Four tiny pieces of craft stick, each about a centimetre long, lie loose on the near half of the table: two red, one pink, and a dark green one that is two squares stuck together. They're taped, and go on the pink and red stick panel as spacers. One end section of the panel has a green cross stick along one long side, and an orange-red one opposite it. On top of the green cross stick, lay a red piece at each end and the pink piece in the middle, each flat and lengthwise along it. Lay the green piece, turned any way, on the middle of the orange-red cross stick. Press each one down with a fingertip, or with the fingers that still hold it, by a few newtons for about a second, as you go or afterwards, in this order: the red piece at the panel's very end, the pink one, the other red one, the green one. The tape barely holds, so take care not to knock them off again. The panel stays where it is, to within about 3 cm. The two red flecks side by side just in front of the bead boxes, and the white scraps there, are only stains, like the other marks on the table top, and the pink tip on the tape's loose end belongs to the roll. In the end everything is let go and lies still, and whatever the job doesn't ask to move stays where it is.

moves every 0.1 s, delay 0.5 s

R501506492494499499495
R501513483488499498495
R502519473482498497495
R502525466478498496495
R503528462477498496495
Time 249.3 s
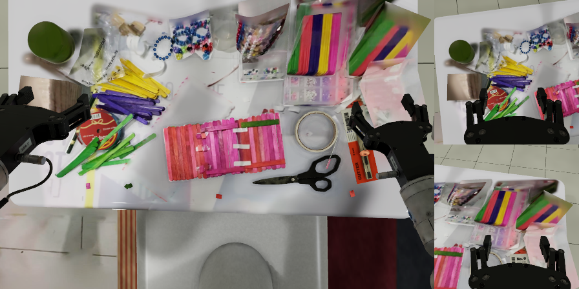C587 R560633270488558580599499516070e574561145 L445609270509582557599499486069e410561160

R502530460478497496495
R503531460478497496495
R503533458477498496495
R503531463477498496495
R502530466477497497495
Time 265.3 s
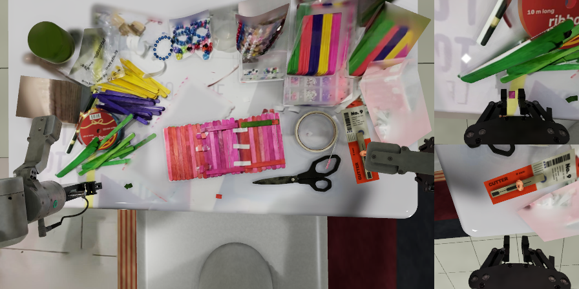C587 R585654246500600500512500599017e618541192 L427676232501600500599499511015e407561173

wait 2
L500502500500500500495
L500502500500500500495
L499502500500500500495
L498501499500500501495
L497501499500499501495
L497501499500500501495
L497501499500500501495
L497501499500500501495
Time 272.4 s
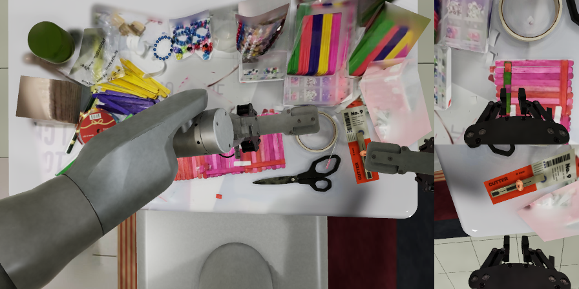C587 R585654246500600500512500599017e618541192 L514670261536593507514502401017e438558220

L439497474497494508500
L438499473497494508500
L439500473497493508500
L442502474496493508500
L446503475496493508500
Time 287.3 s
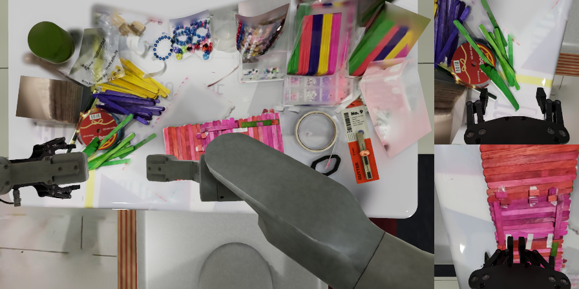C587 R505669253499600503495497600008e562564210 L429655243526596502511499401068e383530200

R499505501
R500502501
hold
hold
hold
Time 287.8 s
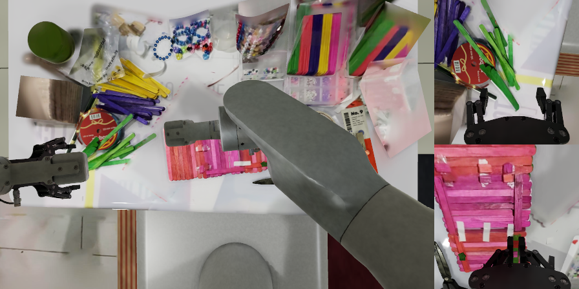C587 R509673264500600505489495599008e557561217 L429655243526596502511499401068e383530200

R500500500500500500514
R500500500500500500509
R500500500500500500505
hold
hold
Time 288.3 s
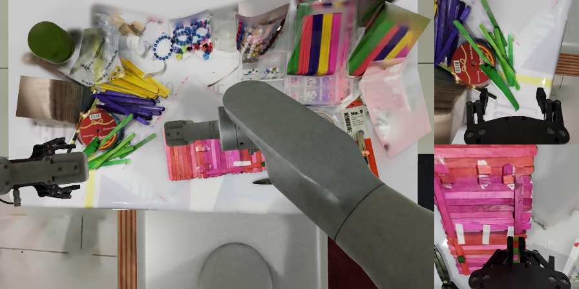C587 R509674264500600505489495599008e556561217 L429655243526596502511499401068e383530200

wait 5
R500496500
R500493500
R513486502499500500495
R527480503498499500495
R540490506497499499495
R544503506497500499495
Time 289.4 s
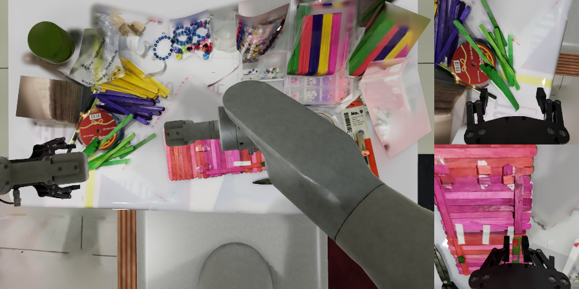C587 R509673264499600505489495599017e558561217 L429655243526596502511499401068e383530200

R528504504498501499495
R512502501499501499495
R500500500500500500495
hold
hold
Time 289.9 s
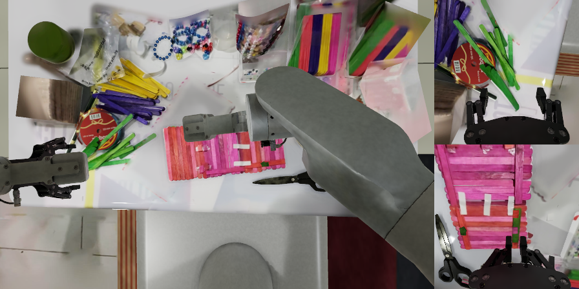C587 R521669265499600500488500599009e568560218 L429655243526596502511499401068e383530200

hold
R500507500500500500508
R500514500
R499514499
R499510499
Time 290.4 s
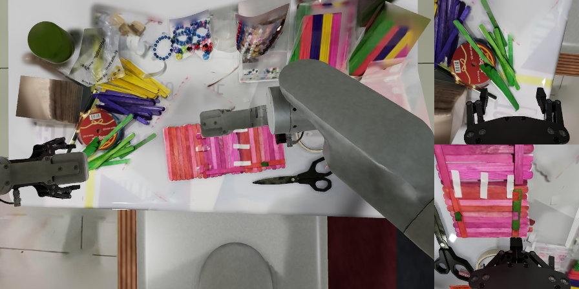C587 R525669266500600500489500599000e569559218 L429655243526596502511499401068e383530200

R499507499
R500505499
R500504499
R500503499
R499502499
hold
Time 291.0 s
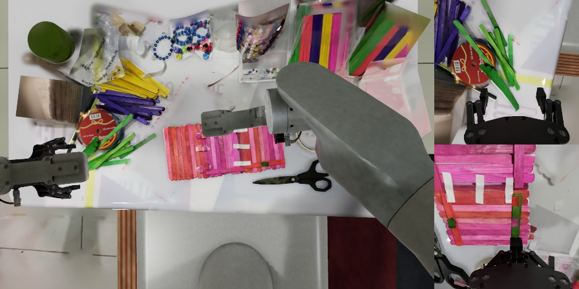C587 R525675266500600500489500599000e565560218 L429655243526596502511499401068e383530200

hold
hold
hold
hold
hold
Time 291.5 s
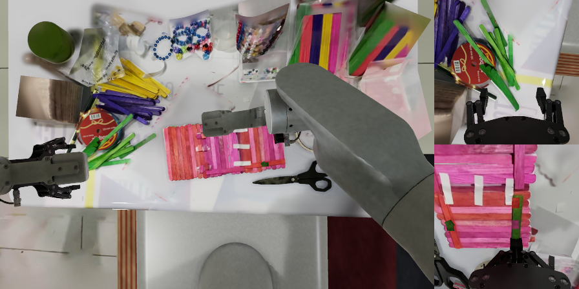C587 R525676266500600500490500599000e565560219 L429655243526596502511499401068e383530200

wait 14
R500500501
R500499502
R501490503
R501480503
R493484502
R484493498
R479505494
R479512494
R489512495
R496509498
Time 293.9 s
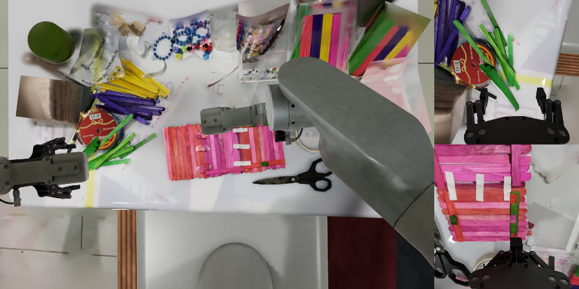C587 R524670267500600500490500600000e566559219 L429655243526596502511499401068e383530200

R501507499
R500505499
R499503499
R499503499
R499502500
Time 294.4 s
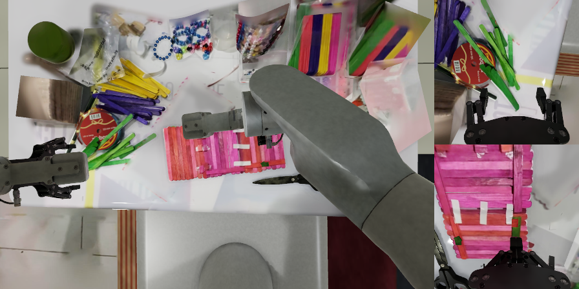C587 R517674265500600500489500599000e560560219 L429655243526596502511499401068e383530200

hold
hold
hold
hold
hold
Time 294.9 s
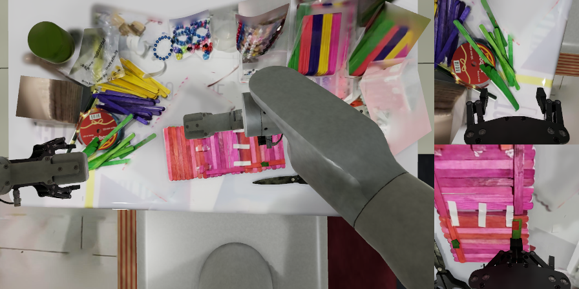C587 R517675265500600500490500599000e558560219 L429655243526596502511499401068e383530200

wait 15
R501500500
R501499502
R501489503
R501480504
R493485502
R484494498
R479504494
R481512494
R490512496
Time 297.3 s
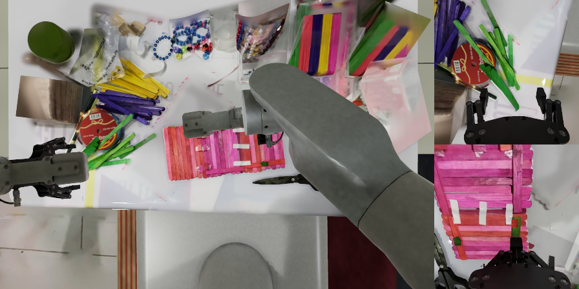C587 R517671265500600499490501600000e558560219 L429655243526596502511499401068e383530200

R496508498
R500506499
R499505499
R499504499
R500503500
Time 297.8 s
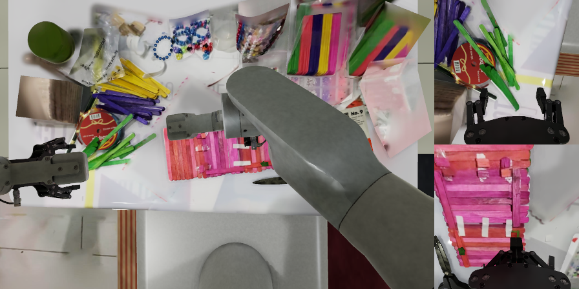C587 R509673264500600500489500599000e555559219 L429655243526596502511499401068e383530200

hold
hold
hold
hold
hold
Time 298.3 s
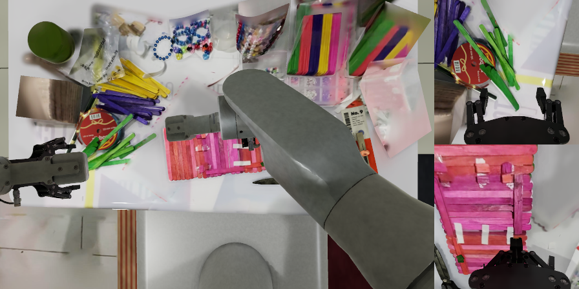C587 R509675264500600500490500599000e551559219 L429655243526596502511499401068e383530200

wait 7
R501500501
R501499502
R501489503
R501480504
R505484497
R507492488
R513500474
R515502466
R517505462
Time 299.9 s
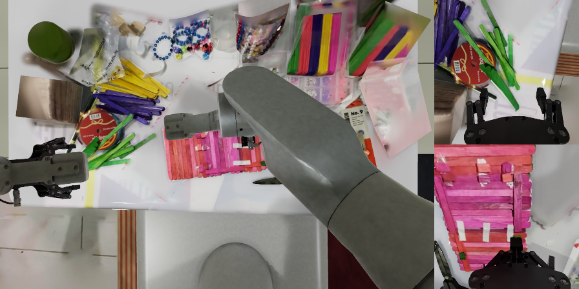C587 R509671264500600499490501600000e555560218 L429655243526596502511499401068e383530200

R517506463
R514508470
R510510477
R505509488
R502508495
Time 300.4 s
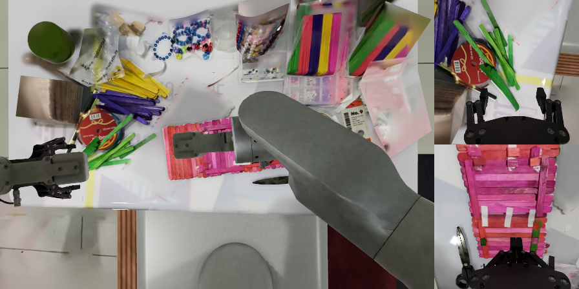C587 R515670253500600500490500599000e568562214 L429655243526596502511499401068e383530200

R501507499
R500505499
R500504499
R499503500
R499502500
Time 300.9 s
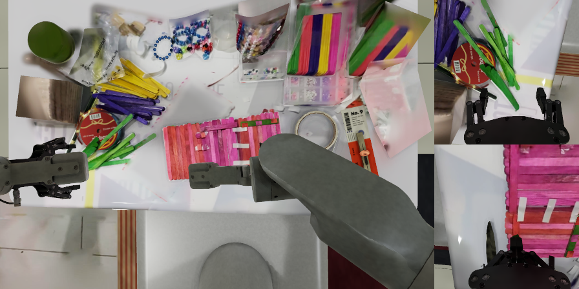C587 R520674244500600500490500599000e574564208 L429655243526596502511499401068e383530200

R500502499
R500502499
hold
hold
hold
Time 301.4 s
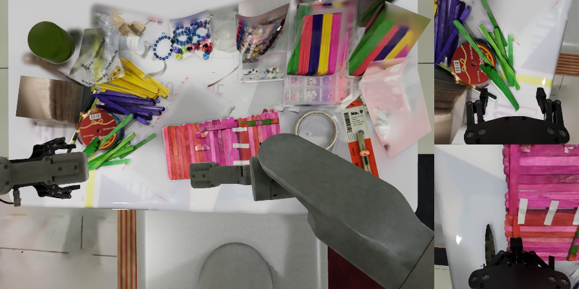C587 R520675244500600500490500599000e575564208 L429655243526596502511499401068e383530200

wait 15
R501501500
R502500501
R502487501
R502475502
R504466503501499500540
R508462503501499500540
R514469503500499500540
R517476504501499500539
R511487502501500500527
R504496500500500500514
hold
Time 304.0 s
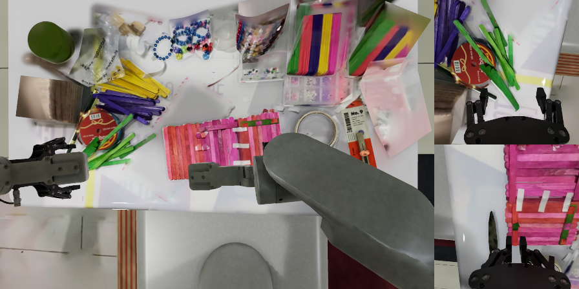C587 R521662244500600499490501599031e581562209 L429655243526596502511499401068e383530200

hold
hold
hold
hold
hold
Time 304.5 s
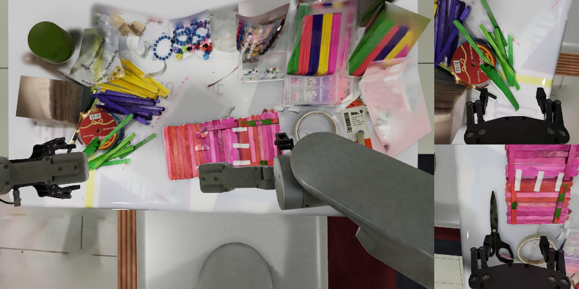C587 R525656245500600500489500599069e588558210 L429655243526596502511499401068e383530200

hold
hold
hold
hold
hold
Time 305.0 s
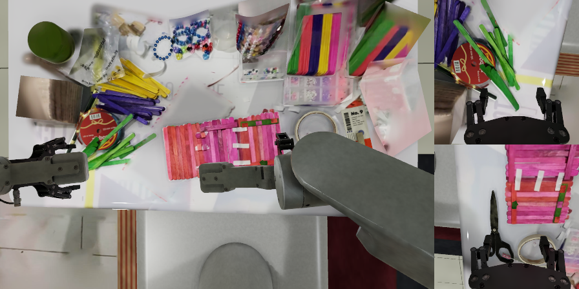C587 R526656245500600500489500599069e588558210 L429655243526596502511499401068e383530200

hold
hold
hold
hold
hold
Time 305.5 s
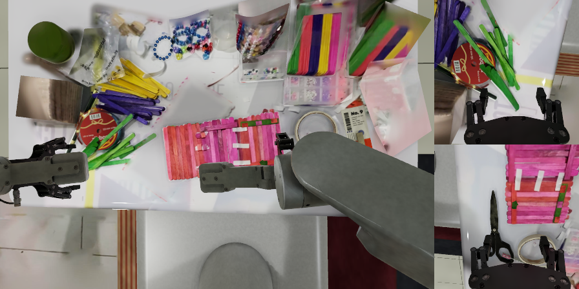C587 R526656245500600500489500599069e588558210 L429655243526596502511499401068e383530200

done
